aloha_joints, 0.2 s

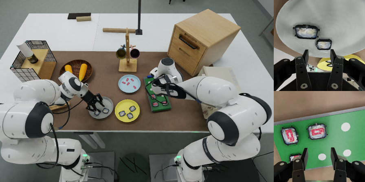R joints 18 -7 5 -140 -2 135 -64, 433 -187 88, 2 1 -100, 100 0 2, 47. L joints -3 -9 -4 -152 -43 116 -39, 318 228 47, -30 -58 -76, 89 -45 -1, 49. Camera -156 -12 1037, 53 -2 -85, -1 -100 2
[-0.059, -0.149, -0.072, -2.651, -0.754, 2.027, -0.686, 0.56, 0.307, -0.130, 0.081, -2.442, -0.030, 2.364, -1.111, 0.53]

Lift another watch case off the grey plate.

[-0.079, -0.132, -0.091, -2.659, -0.806, 2.084, -0.686, 0.55, 0.319, -0.003, 0.110, -2.299, -0.050, 2.317, -0.978, 0.53]
